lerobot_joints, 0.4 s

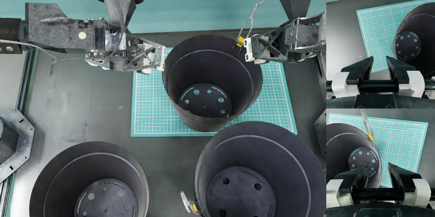R joints -14 -24 37 -24 59 78, 142 -202 200, 42 23 -88, 16 -97 -17, 38. L joints 5 -2 11 25 67 -83, 113 79 220, 40 -21 -89, -20 -97 14, 27. Camera -275 16 767, 45 1 -89, -1 -100 -2
{"right_j1.pos": -14.5, "right_j2.pos": -24.0, "right_j3.pos": 36.7, "right_j4.pos": -24.0, "right_j5.pos": 58.9, "right_j6.pos": 78.0, "right_grip.pos": 67, "left_j1.pos": 4.9, "left_j2.pos": -1.5, "left_j3.pos": 11.0, "left_j4.pos": 25.1, "left_j5.pos": 67.4, "left_j6.pos": -83.1, "left_grip.pos": 49}

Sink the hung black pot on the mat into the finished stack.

{"right_j1.pos": -17.6, "right_j2.pos": -26.8, "right_j3.pos": 39.0, "right_j4.pos": -19.4, "right_j5.pos": 54.8, "right_j6.pos": 69.2, "right_grip.pos": 68, "left_j1.pos": 4.8, "left_j2.pos": -2.3, "left_j3.pos": 11.4, "left_j4.pos": 25.4, "left_j5.pos": 67.3, "left_j6.pos": -83.3, "left_grip.pos": 50}
